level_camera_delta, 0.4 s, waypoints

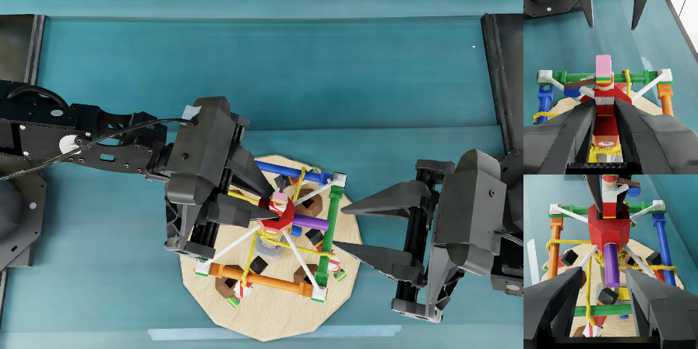R 95 489 84, -84 50 22, 26 1 97, 33. L 14 494 109, 84 50 -22, -24 -3 -97, 11. Camera 775, 1 96 28, 100 -1 0

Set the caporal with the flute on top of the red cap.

R500500500500500500501 L500500499500500500515
